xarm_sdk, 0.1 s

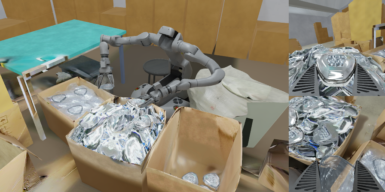R 578 -178 606, 40 44 -81, 69 -72 -5, 110. L 553 170 604, 92 -35 -16, -37 -91 -16, 114. Camera 1476 1079 1552, -61 -56 -56, -68 73 0
right.set_servo_cartesian([577.8, -178.1, 606.2, -176.5, -36.2, 41.5])
right.set_gripper_position(780)
left.set_servo_cartesian([553.1, 170.1, 603.6, -135.5, -76.8, -65.9])
left.set_gripper_position(811)

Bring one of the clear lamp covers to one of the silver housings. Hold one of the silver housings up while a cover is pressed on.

right.set_servo_cartesian([578.0, -159.9, 618.1, -176.3, -36.9, 40.3])
right.set_gripper_position(696)
left.set_servo_cartesian([558.3, 159.5, 614.1, -131.2, -76.8, -68.6])
left.set_gripper_position(523)
